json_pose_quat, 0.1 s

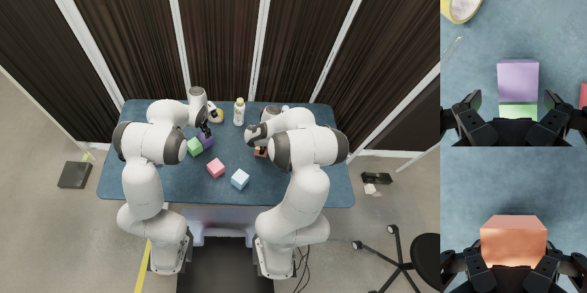R 490 -209 66, 0 2 -100, -98 21 0, 68. L 552 126 116, 2 0 -100, -79 -61 -2, 85. Camera -195 -17 1216, 51 3 -86, 4 -100 -2
{"right": {"position": [0.490, -0.209, 0.066], "rotation": [0.005, -0.627, 0.779, 0.005], "gripper": 0.068}, "left": {"position": [0.552, 0.126, 0.116], "rotation": [0.003, -0.898, 0.439, -0.011], "gripper": 0.085}}

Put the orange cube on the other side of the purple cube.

{"right": {"position": [0.483, -0.175, 0.078], "rotation": [-0.003, -0.669, 0.743, 0.002], "gripper": 0.028}, "left": {"position": [0.532, 0.157, 0.132], "rotation": [0.001, -0.891, 0.454, 0.003]}}
